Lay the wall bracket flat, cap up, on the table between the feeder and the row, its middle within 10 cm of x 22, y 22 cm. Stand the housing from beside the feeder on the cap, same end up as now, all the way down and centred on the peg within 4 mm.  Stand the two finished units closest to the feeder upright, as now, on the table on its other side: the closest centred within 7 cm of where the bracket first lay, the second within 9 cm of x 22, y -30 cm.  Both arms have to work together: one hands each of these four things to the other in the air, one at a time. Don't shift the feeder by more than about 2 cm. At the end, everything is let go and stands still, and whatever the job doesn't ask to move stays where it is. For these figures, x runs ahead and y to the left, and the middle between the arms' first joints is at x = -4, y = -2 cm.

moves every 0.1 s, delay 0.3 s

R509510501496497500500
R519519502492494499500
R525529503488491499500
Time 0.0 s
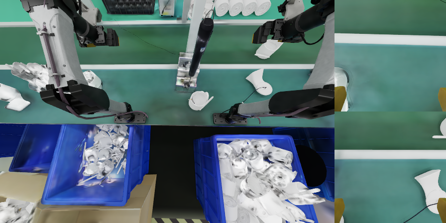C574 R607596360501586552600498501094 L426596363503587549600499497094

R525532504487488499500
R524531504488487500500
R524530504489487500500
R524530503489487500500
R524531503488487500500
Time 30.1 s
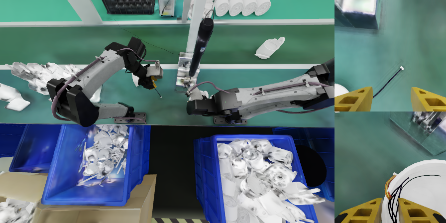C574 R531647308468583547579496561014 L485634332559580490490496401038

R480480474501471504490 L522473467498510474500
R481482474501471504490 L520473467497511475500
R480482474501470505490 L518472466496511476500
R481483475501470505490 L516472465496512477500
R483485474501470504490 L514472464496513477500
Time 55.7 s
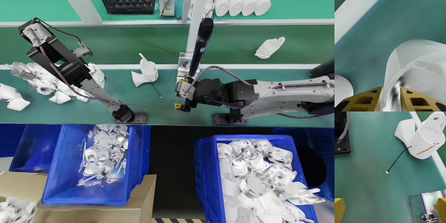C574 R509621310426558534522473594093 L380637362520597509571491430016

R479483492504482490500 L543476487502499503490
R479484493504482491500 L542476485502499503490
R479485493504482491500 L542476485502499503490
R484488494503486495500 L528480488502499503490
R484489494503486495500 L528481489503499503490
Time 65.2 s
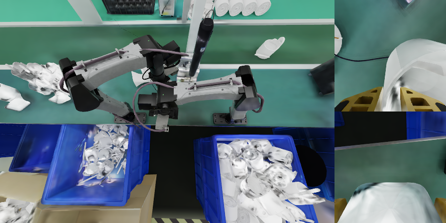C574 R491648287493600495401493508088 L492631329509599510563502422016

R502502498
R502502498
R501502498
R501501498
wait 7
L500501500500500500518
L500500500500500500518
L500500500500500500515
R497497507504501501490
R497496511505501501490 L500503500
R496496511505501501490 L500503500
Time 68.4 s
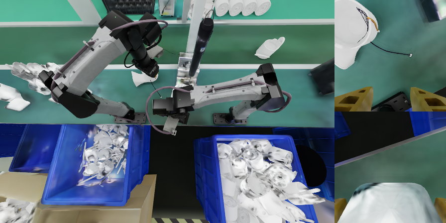C574 R506649285492600497406493533088 L476614338514597519581500442039

R530500506497515501490 L472508500499489500500
R536502511497516500490 L467508501499487500500
R531503509497513500490 L473508500499490501500
R532502509496513500490 L472507499500490501500
R536504510495514499490 L466507499499488501500
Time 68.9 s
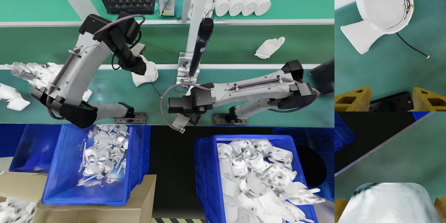C574 R519647288489599499416492553088 L460615341510597524593499464041

R532505507495511499490 L472507499499491501500
R531504508495511499490 L472506499499491501500
R535505510494513499490 L468507499498489501500
R541507515493516498490 L461506499498485502500
R543506516493517499490 L460504499498485502500
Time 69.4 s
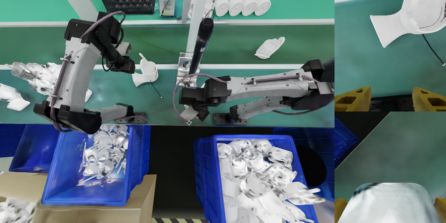C574 R529646295488599499427491567088 L447615341505596528598500482041

R541507516494517499490 L460503498497485501500
R540509515494516498490 L460502499497484501500
R538509515495516498490 L461501500498485501500
R538510515495516498490 L461499502498485500500
R538509515495516498490 L460498504499485500500
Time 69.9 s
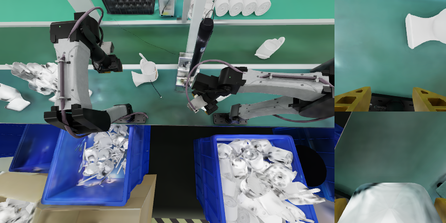C574 R543646305487599499446494584088 L429615341496596528600502508041

R538509515495517498490 L459498505499485500500
R537509514495516497490 L459499505500485499500
R537509513495516497490 L459498505500485499500
R537509512495517497490 L459498504500485499500
R537510512495517497490 L459498505501485499500
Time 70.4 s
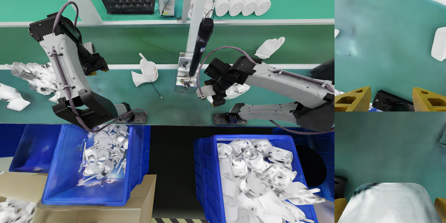C574 R558647318490600501474497597088 L411614339488596524594503535041

R537510512494517497490 L458499504501485499500
R537510512493517497490 L458499504502485499500
R537508513493516497490 L458499503502484498500
R535505516494516498490 L458499503502483498500
R534502519496516498490 L458499504503482498500
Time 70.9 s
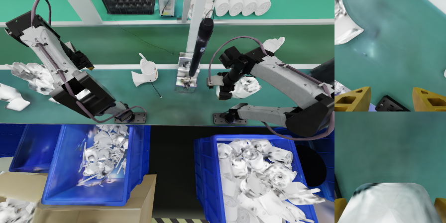C574 R573648328493600500505500600088 L393613338483596521583502556041

R534502520497516498490 L457500504503482498500
R534502520497517499490 L457500504503482497500
R535502520498517499490 L457501504503482497500
R534502521499517499490 L457502504503481497500
R534502521499517499490 L458504503503481497500
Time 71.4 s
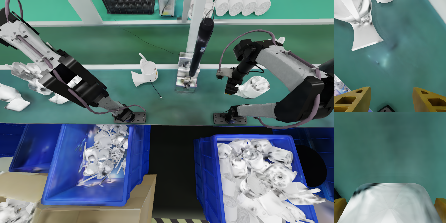C574 R588650336496600494534507594088 L375612337479596519567500574041

R535503522500518499490 L458505502503481497500
R536504521500519499490 L458507500503481496500
R536504520501520499490 L459509499503481496500
R536504519501520499490 L460511499503481496500
R536505519502520500490 L462513498502481495500
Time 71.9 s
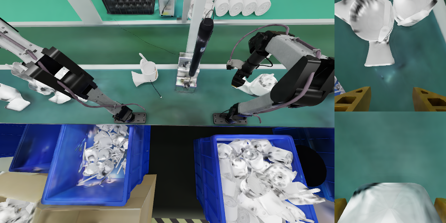C574 R603650346496600493557508582088 L357611337475595518548496588041

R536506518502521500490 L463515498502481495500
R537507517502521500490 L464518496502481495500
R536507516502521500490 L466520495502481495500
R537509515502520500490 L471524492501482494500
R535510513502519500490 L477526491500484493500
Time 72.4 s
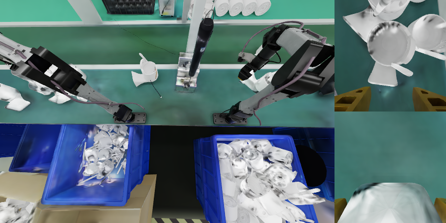C574 R619652355496600496577506563088 L341613335473595515526492596041

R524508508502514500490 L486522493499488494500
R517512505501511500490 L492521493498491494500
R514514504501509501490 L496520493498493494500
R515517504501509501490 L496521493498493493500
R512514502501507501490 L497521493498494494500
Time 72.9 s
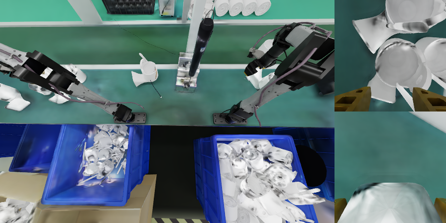C574 R633654361497600499590503543088 L332620332475596511507490599041

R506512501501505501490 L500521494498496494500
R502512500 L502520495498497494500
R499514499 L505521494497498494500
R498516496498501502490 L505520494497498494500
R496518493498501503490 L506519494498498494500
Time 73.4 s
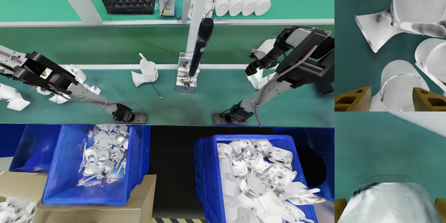C574 R638659363498600501593501536088 L332623330479597509501491600041

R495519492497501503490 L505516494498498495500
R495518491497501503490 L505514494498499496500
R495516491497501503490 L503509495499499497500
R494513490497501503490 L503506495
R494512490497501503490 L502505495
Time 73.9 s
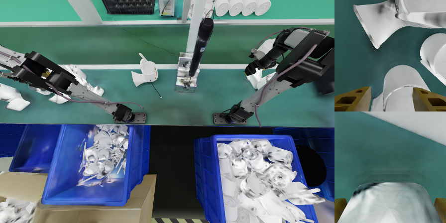C574 R639661365499600503594499535088 L333629329484598507500492600041

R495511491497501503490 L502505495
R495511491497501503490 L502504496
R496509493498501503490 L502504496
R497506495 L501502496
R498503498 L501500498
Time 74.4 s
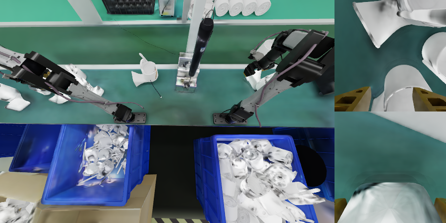C574 R638663364499600502594500535088 L334630329485599507499493600041

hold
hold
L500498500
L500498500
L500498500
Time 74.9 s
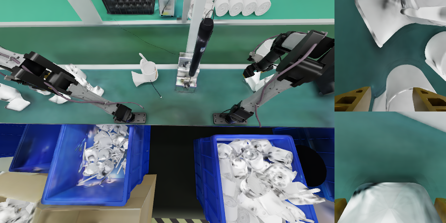C574 R638664362498600500594502534088 L334631328487599506499494600041

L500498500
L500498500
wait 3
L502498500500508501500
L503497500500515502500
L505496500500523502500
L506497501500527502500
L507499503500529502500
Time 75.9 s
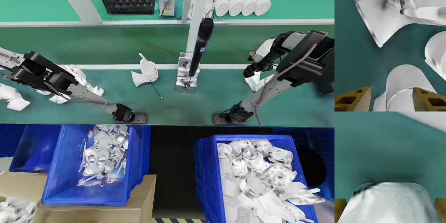C574 R638664362497600500594502534088 L334631328486599507501493600041

L508500505499530501500
L509500506499531501500
L510500508499531501500
L510500509500532502500
L510500510500532502500
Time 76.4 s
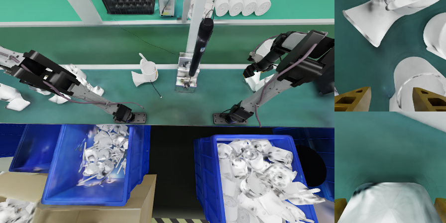C574 R638664362497600500594502534088 L336629329485598511530494595041

L512501511500532502500
L513502512499533501500
L513503510499532501500
L512504509500532501500
L509503507500524500500
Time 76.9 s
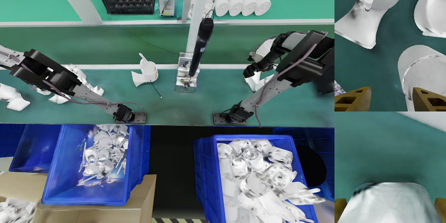C574 R638664362497600500594502534088 L339628331487598515561496579041

L509503506501524500500
L510504505501524500500
L510505505501522500500
L506503505501516500500
L504502505501510500500
